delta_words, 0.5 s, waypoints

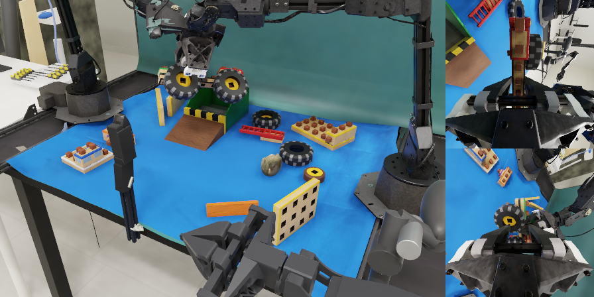R -85 289 884, -35 75 56, -4 -61 79, 43. L -54 355 947, 39 64 -66, 33 -77 -55, 31. Camera 546, 0 51 86, 100 0 0

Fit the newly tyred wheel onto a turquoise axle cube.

R right 1 up 5 near 1 tipleft 1 open 1 L right 0 tipaway 0 close 31
